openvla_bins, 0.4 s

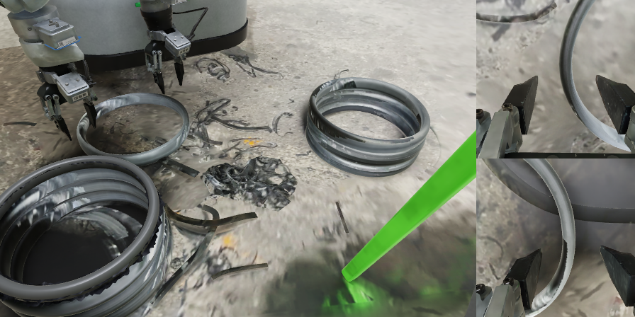R -333 -61 722, 2 75 66, -66 51 -55, 55. L -168 -184 860, 6 77 63, -67 50 -55, 54. Camera 530, 2 -73 -68

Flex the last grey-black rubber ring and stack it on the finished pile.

129 145 143 127 128 127 109 128 144 142 127 127 128 109
